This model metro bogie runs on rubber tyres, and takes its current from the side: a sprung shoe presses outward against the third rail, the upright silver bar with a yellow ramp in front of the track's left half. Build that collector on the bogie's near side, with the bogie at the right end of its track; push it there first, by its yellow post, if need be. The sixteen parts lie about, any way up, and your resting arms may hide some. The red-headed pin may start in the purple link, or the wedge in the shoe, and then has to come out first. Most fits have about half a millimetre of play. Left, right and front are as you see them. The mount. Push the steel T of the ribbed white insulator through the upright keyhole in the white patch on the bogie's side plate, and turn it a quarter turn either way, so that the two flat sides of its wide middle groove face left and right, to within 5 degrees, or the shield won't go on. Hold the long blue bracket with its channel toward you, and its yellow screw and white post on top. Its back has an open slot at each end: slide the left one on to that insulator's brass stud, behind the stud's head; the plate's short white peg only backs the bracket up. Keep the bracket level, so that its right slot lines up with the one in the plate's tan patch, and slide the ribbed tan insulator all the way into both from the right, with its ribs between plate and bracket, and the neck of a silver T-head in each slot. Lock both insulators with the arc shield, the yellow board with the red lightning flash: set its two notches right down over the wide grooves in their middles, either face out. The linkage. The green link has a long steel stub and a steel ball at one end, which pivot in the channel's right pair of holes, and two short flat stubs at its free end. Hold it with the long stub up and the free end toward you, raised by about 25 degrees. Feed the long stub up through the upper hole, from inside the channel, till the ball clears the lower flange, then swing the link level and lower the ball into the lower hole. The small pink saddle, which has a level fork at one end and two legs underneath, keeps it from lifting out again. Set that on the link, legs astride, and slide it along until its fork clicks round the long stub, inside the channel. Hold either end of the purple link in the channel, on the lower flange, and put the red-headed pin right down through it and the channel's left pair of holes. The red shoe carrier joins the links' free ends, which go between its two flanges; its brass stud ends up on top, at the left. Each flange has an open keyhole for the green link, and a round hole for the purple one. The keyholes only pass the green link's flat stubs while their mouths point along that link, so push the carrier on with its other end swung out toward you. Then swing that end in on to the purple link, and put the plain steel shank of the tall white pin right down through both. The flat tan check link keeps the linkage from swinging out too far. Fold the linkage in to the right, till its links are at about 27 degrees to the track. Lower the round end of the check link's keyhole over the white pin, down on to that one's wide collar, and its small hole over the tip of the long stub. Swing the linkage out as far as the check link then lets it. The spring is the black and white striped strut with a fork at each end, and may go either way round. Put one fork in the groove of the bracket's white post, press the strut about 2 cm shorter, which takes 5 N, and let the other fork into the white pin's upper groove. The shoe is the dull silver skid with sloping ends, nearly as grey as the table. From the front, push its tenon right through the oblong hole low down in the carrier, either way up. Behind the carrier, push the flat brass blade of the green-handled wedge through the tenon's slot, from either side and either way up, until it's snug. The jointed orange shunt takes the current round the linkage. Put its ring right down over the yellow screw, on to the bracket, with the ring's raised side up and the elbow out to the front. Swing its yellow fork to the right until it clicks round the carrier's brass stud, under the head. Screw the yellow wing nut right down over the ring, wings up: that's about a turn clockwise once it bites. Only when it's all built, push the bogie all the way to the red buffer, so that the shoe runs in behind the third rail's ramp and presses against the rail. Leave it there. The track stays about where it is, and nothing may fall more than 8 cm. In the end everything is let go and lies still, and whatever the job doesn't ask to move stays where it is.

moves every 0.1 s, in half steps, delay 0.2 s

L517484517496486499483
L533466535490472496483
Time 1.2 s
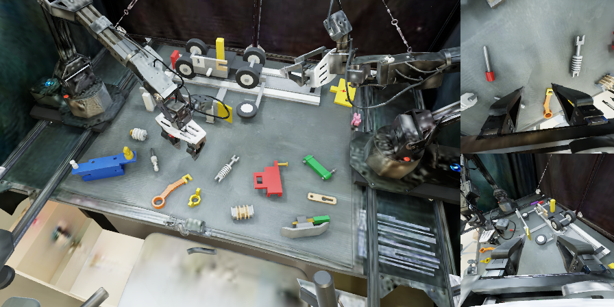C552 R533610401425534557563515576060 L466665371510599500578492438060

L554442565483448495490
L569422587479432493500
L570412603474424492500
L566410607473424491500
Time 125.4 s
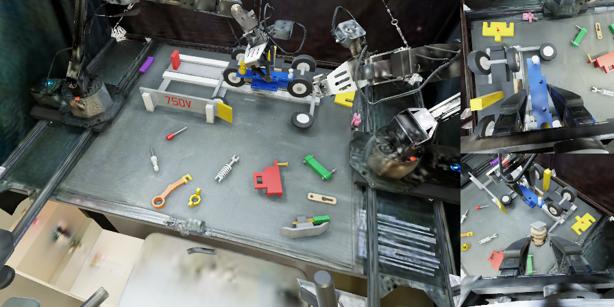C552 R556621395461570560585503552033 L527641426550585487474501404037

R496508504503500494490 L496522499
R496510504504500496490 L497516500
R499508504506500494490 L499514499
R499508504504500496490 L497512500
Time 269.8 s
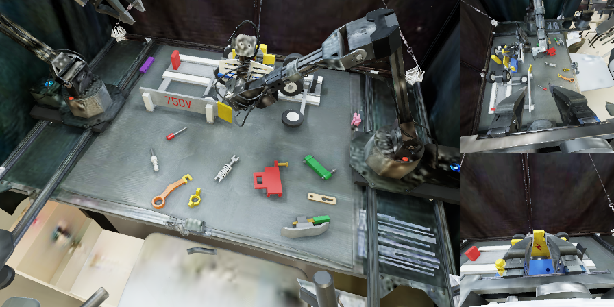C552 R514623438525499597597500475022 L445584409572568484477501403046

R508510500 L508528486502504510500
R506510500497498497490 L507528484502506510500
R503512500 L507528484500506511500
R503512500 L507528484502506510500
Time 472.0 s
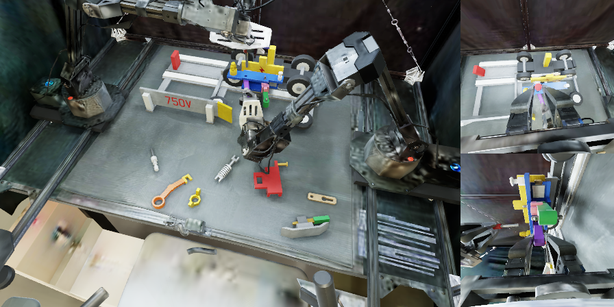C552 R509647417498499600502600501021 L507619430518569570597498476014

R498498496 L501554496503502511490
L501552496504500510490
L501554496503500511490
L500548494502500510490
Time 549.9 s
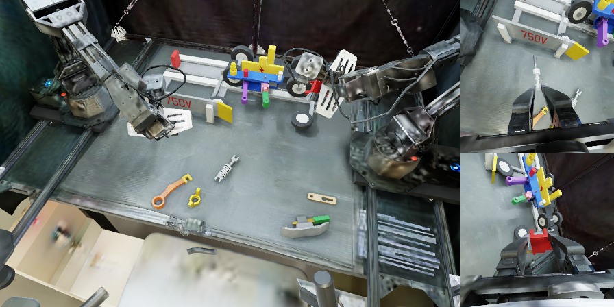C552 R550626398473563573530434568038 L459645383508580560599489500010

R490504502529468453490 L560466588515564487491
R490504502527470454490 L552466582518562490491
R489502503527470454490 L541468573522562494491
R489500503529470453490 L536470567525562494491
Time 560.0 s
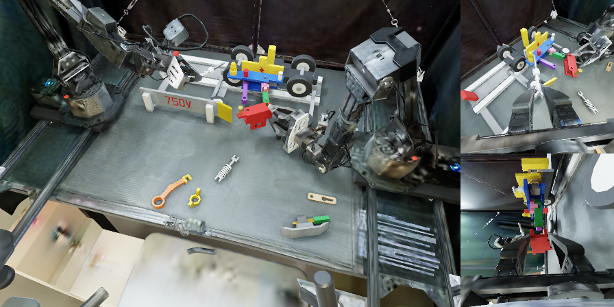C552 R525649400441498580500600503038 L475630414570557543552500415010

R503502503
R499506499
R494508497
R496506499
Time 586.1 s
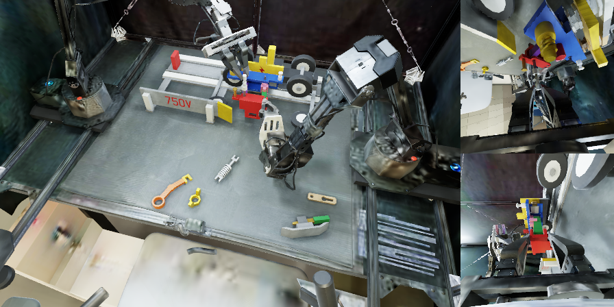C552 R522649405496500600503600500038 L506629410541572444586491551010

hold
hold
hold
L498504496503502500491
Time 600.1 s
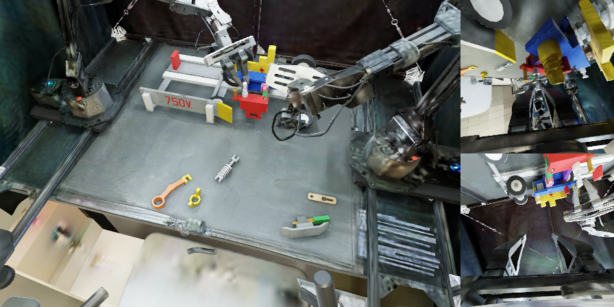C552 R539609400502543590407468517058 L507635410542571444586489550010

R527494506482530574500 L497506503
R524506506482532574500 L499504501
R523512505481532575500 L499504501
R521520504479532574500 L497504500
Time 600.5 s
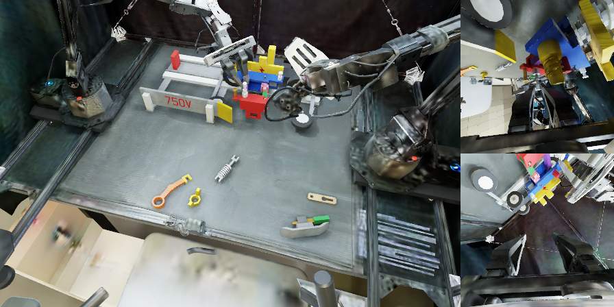C552 R544608401496552585435434537058 L507635410542571444586489550010

R520524502479532571500 L499504501
R516526501479534571500 L499504501
R514528497478536570500
R513526495473538569500 L497504503
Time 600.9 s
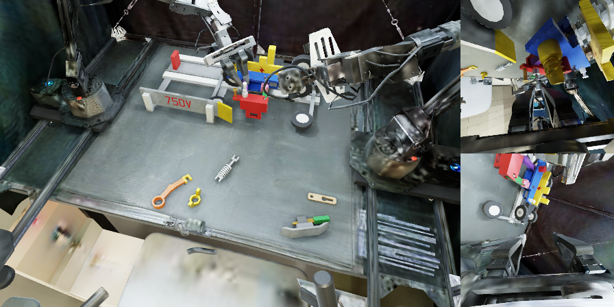C552 R549611401487559580479420556058 L507635410542571444586489550010

R513526495473538569500 L499504501
R510528496472540567500 L497504503
R508528491472540564500 L497502503
R508526491469542564500 L497504503
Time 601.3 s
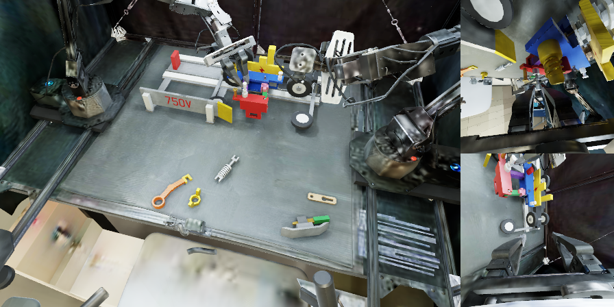C552 R552615400479564574527431568058 L507635410542572444586489550010

R507526490468542563500 L499504501
R504526490466542562500 L499504501
R503524489468542560500
R503522489467540555500
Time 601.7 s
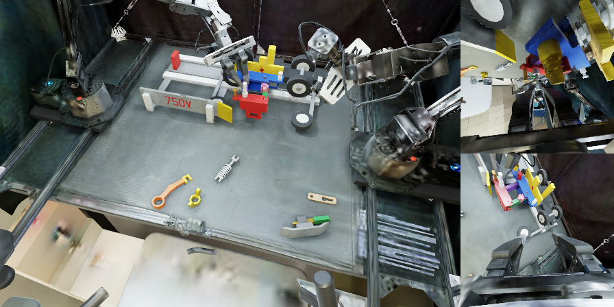C552 R554620398471569567566464566058 L507635410542572444586489550010

R501520490470536549500 L500502503
R496510493481522532500 L497502503
R493502496492510514500 L499502501
R491498497497502506500
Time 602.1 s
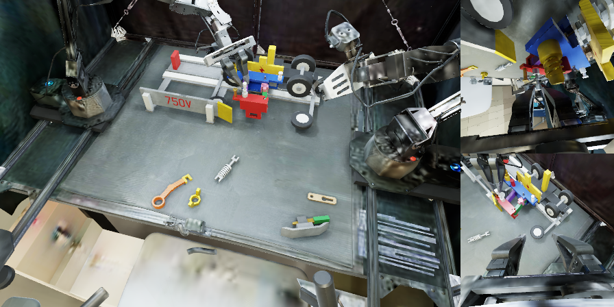C552 R556623396464570561585497553058 L507635410542572444586489550010

R492500500 L499504501
R492500500 L499506501
R492500500
R493502502 L500504503
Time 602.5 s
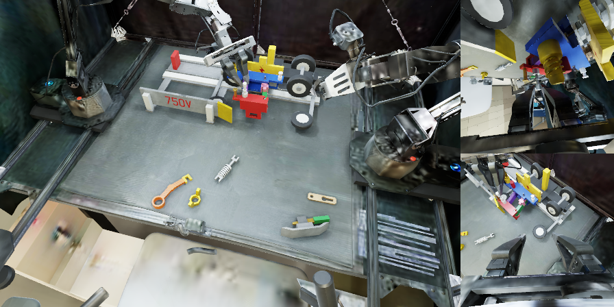C552 R556622395463570560585500553058 L507635410542572444586489550010

R494502500 L497504503
R494500500 L497504503
R493500502
R493500502 L497504500
R493502502 L500502503
R493502502 L499502501
R493502502
R493500502 L500502503
R493502502 L500504503
R493500502
R493502502 L497504503
R493502502 L499506501
R493502502 L510496498
R493500502 L521486495
R493502502 L530486495
R494502500 L532482498
R493502502 L534484499
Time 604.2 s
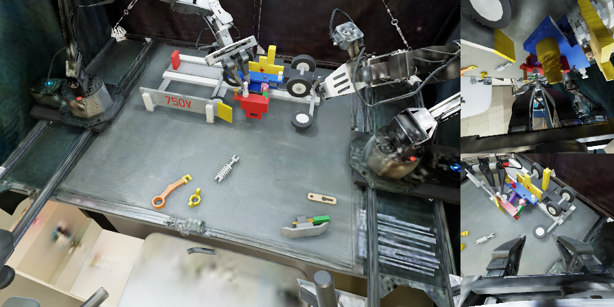C552 R556622395463570560585500553058 L508635410541572445586490550010

R493502502 L534484502
R493500502 L536482509
R493500502 L534480519498496496491
R493502502 L533482518
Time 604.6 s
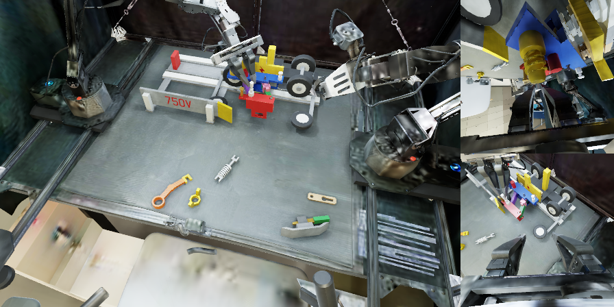C552 R556622395463570560585500553058 L513635411540573445586490550010

R493502502 L532482516
R493502502 L533480518
R493500502 L532480519
R494502503 L532480522
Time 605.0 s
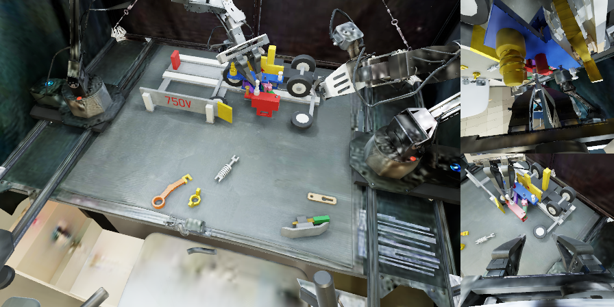C552 R556622395463570560585500553058 L517635412540573445586490550010

R493502502 L529480522
R493500502 L528480526
R493500502 L525480523
R493500502 L522478521
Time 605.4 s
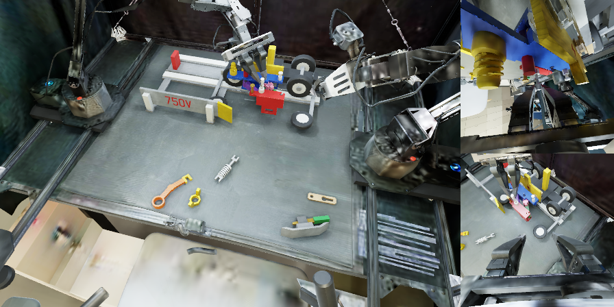C552 R556622395463570560585500553058 L520635415540573445586491550010

R493500502 L514486514
R496502502 L509488505499498499491
R493502502 L504494501
R493502502 L506494500
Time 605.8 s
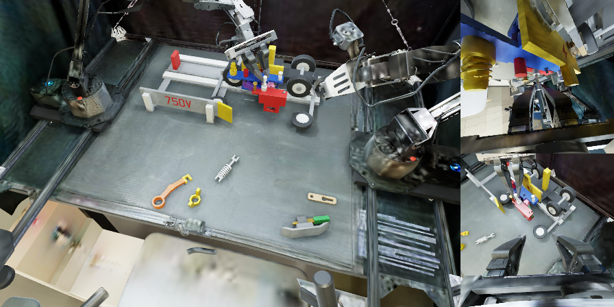C552 R556622395463570560585500553058 L521635416540573445586491550010

R493502502 L504494501
R493502502 L504496501
R493502502 L504494501
R493502502 L504494501
R493502502 L504496501
R493502502 L504494501
R493502502 L504494501
R493502502 L504494501
R493502502 L504494501
R494502500 L504494501
L504494501
L504494501
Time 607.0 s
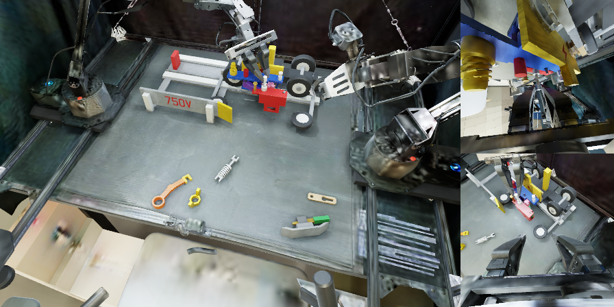C552 R555623395463571560585500553058 L521635416540573445586491551010

L504494501
L504494501
L504494501
L504494501
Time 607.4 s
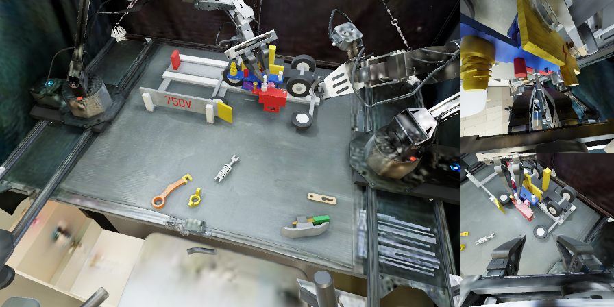C552 R555623395463570560585500552058 L521635416540573445586491551010

L504494501
L503494500
L503496503
L502498507
L502498507500498500528
L502496504500498500528
L503496503499500499521
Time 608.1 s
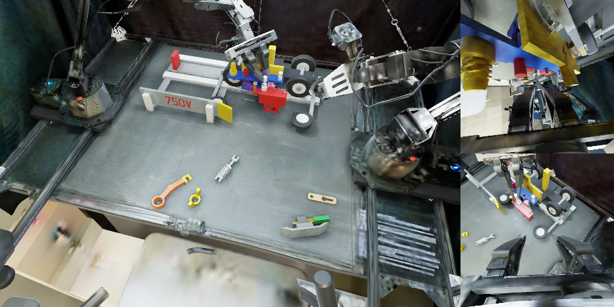C552 R555623396463570561585500552058 L521636417539574445586491550025

L506486500
L506484500
L507482498
L506482500
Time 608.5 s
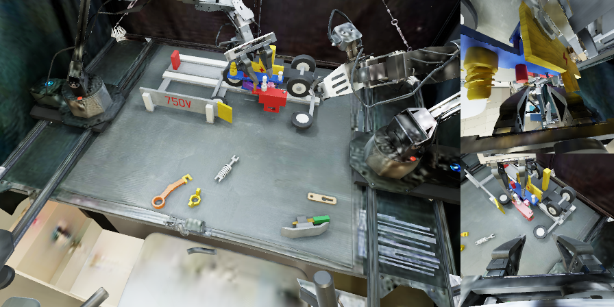C552 R555623396463570561585500552058 L521637417539574445586492550037

L502464507497498494500
L496446513498498493500
L492434523500498492500
L491420530500498489500
L492422526498498490500
L492428520498498490500
L497444509498500493500
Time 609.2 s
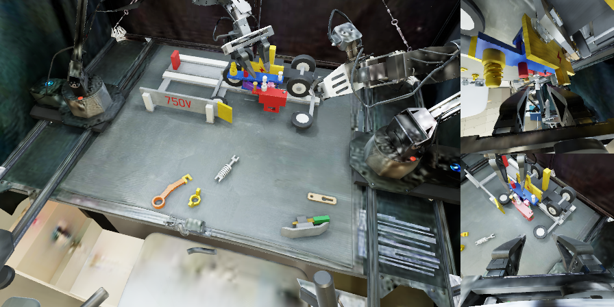C552 R555623396463570561585500552058 L518633421539575446586492551037

L503456500498500493500
L506466497498500493500
L507472496498500493500
L507474493497500494500
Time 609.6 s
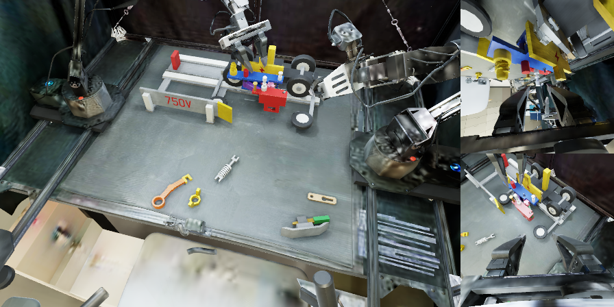C552 R555623396463570561585500552058 L517631423538575446586493550037

L506474494497500494500
L507474493497500494500
L507474493497500494500
L506474494497500494500
L505474491
L505474491
L507474493497500494500
L506474494497500494500
L506472494497500494500
L507474493498500493500
L506474494497500494500
L506474494
L506474494
R490508482496492493477 L485466475510510496508
R481516462491484486477 L465458453523520497508
R474542428482468472487 L436458439541532500505
R474564403478458462500 L418462436552540503500
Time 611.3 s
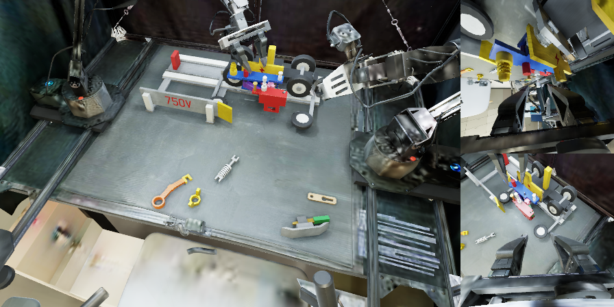C552 R554624393464573558583498555037 L514631422535579449588491546044

R479576386474454458500 L413460458561540503500
R487576377471452458500 L416452487564536500500
R497572376469454460500 L422454503565534498500
R504570374468454461500 L425462506566532497500
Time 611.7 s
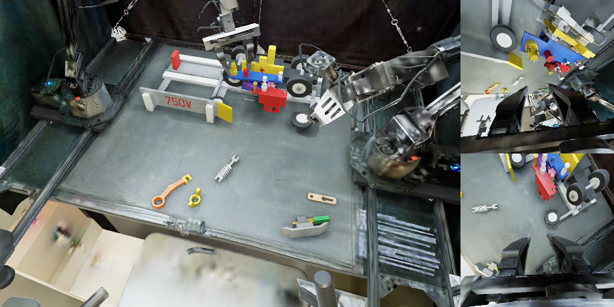C552 R550636375471588537563488577036 L499628415521594473597483519045

R511566372468456461500 L434468506566534494500
R517562369468458464500 L439474509566536491500
R521558382470464468500 L449478513566536488500
R524558390471468472500 L456482514563538486500
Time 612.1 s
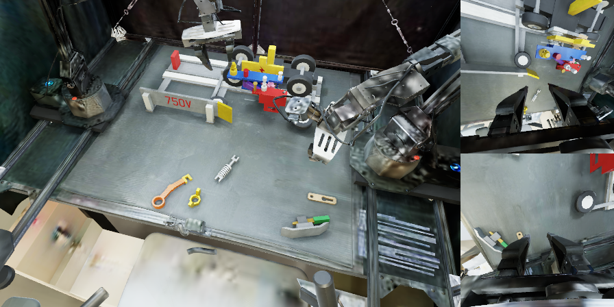C552 R551649354488598514536491593036 L486625417520598509598481491045

R522558433481482482500 L468490511560542483500
R520560470490492490500 L475496506558544480500
R515542493496498496500 L482504502556546479500
R511524500 L486508500556548479500
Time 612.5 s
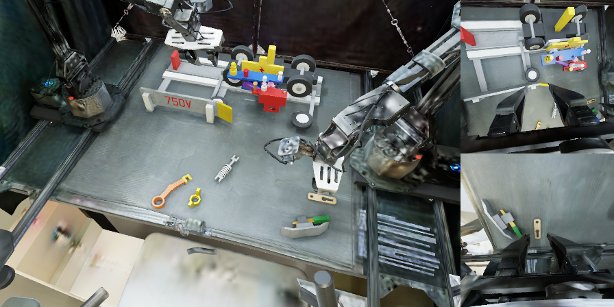C552 R553660340499600502521499598036 L479626420533586539590483460045

R510510501 L488506486552556480500
R510506501 L491506469545562482500
R511504503 L490504458536560485500
R513504504 L489506454531556488500
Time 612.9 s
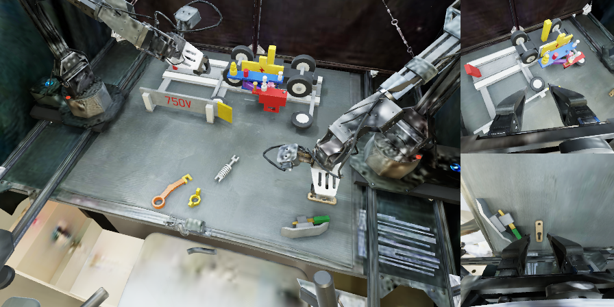C552 R553662340500600501521499598036 L476629419556567549571493430045

R511504503 L495502470520534491500
R511502503 L501500490510514496500
R511502503 L504494498
R511502503 L504494498
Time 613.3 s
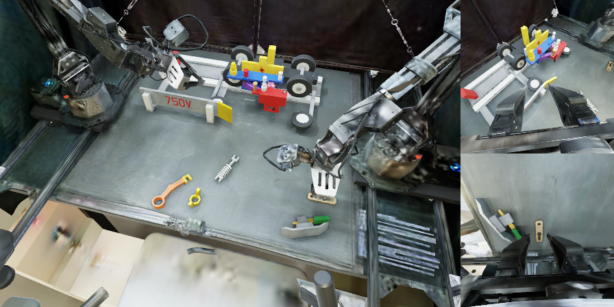C552 R553662340500600501521499598036 L475631414570557543552501415045

R510502504 L501496499
R511504503 L503494500
R511504503 L504494498
R511504503 L503494497
R511502503 L503494497
R511502503 L503494497
R511502503 L504494498
R510502501 L504494498
R511502503 L503494497
R511502503 L501494499
R511502503 L503494497
R514500502 L504494498
R517496502 L504494498
R517496502 L503492500
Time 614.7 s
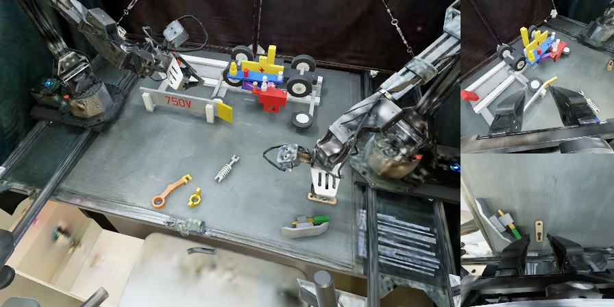C552 R554663340500600501521499598036 L475631414570557543551501414045

R510498501 L503494497
R506502500 L503494497
R501504499 L503494497
R503504500 L504494498
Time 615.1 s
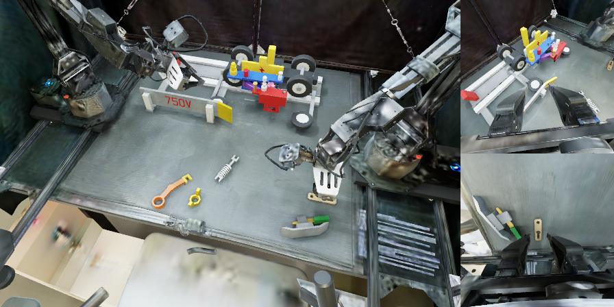C552 R555662341500600501521499598036 L475631414570557543551501414045

L504492498
L503494497
L503494497
L504494498
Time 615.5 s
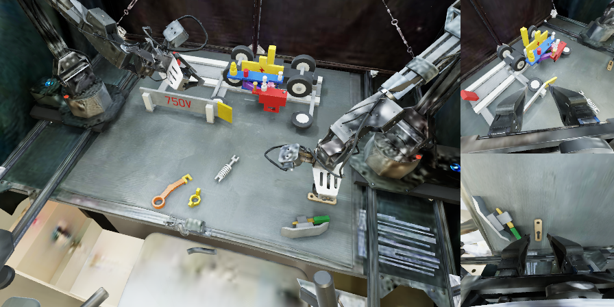C552 R555663340500600501521499598036 L475631414570557543551501414045

L504494498
L503494497
L503494497
L503494497
L504494498
L504494498
L504494498
L503492497
L503496497
L503496497
R503518500501500499500 L504494498
R507534501503498497500 L503496497
R509532503 L503496497
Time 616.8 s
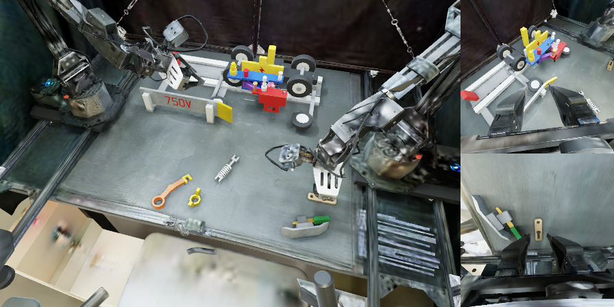C552 R555663340500600501521499598036 L475631414570557543552501414045

R506530503 L504494498
R504530501 L504494498
R504528501 L504494498
R504522501 L501496499
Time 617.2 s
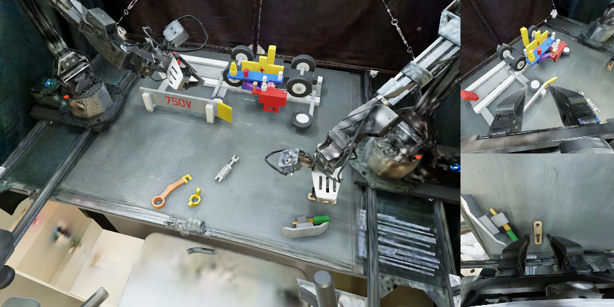C552 R555668341501600501520498598036 L475631414570557543552501414045

R504518501 L503494497
R503520500 L503494497
R504520501 L504494498
R503514500 L503496497
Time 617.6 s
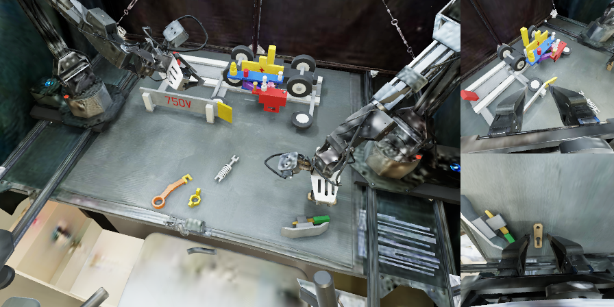C552 R555671341501600501520498598036 L475631414570557543552501414045

R500508500503500500500 L501496499
R494502500501502501500 L503496497
R496502499 L504494498
L503494500
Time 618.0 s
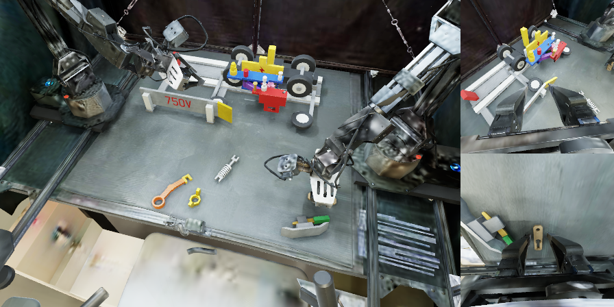C552 R555673341500600502520498598036 L475631414570557543552501414045

L504494498
L501496499
L503496497
L504494498
L503496500
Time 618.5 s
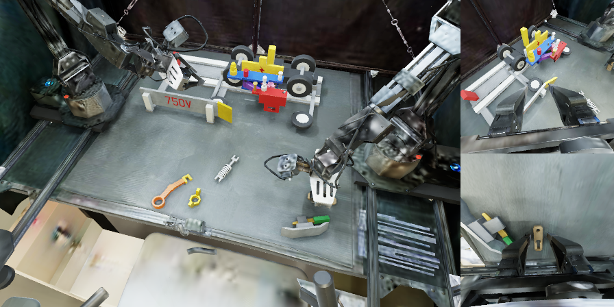C552 R555673341500600502521498598036 L475631414570557543552501414045

L503494500
L503494497
L503496497
L501496499
L503494500
L503494500
R499500499500500500473 L503494500
R499500499500500500473 L504494498
R500500500501500499484 L501496499
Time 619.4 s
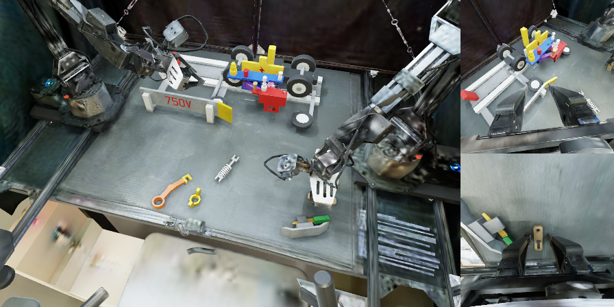C552 R555673341500600502521498598022 L475631414570557543552501414045

R500500500501500499490 L503496497
R500500500500498500489 L503494497
R499500499500500500489 L503496500
L504494498
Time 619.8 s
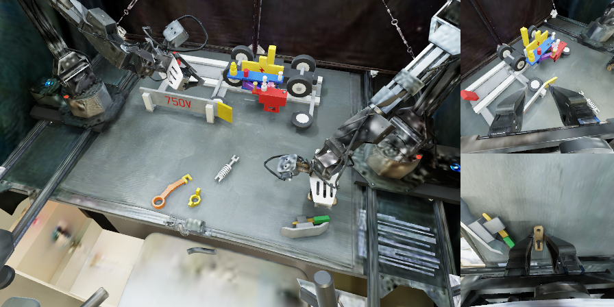C552 R555673341500600502521498598020 L475631414570557543552501414045

L503494497
L503496497
L501496499
L501496499
L503494497
L504494498
L503494500
L503494500
L503494497
L503494497
L503496497
L504494498
R496474502 L503494497
R493450502497502503490 L504494498
R465426508497516506490 L504494498
R442418517497528506490 L503494497
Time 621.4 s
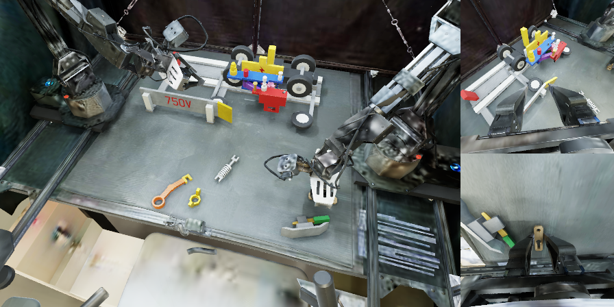C552 R555670341502600503521497598020 L475631414570557543552501414045

R416424539499548504490 L503496497
R401430555500560503490 L503496497
R397428570500566503490 L503496497
R399426580500566503490 L501496499
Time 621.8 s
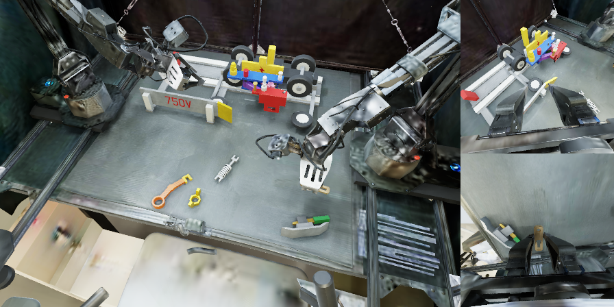C552 R544658346501600503544497590020 L475631414570557543552501414045

R406422593500566506490 L501496499
R415418601500568506490 L503496497
R426416612500568506490 L503496497
R436416619500566506490 L504494498
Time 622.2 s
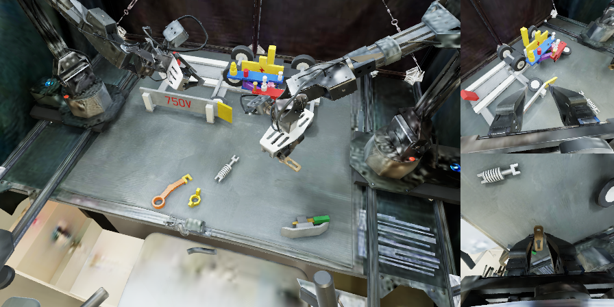C552 R528646361501600503577497564020 L475631414570557543552501414045

R449414626500566506490 L504494498
R461414631500566506490 L503496497
R478412634500566506490 L503496497
R488412635503564506490 L503494497
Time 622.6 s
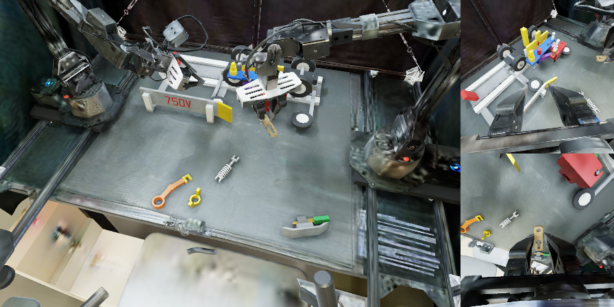C552 R519633383502600503596498528020 L475631414570557543552501414045

R501428636503556506490 L503494497
R512442638503548506490 L503494497
R524482628502530504490 L504494498
R533512617500516503490 L503496497
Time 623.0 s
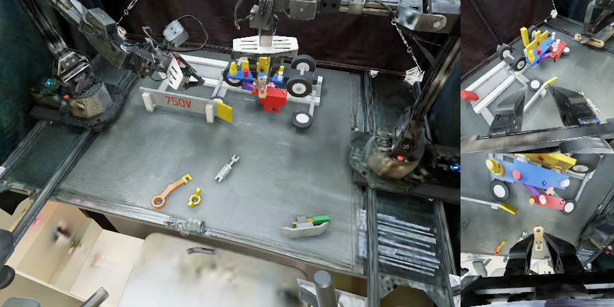C552 R518622405502600503600498493020 L475631414570557543552501414045

R523524577 L503494497
R514522544 L504494496
R508522518 L503496497
R504524507 L504494498
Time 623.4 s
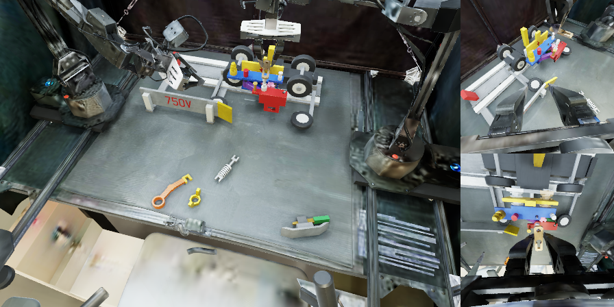C552 R523626421502600503599498485020 L475631414570557543552501414045

R502512504 L503494497
R497500503501498501490 L503494497
R499496501 L504494498
R500492503 L503496497
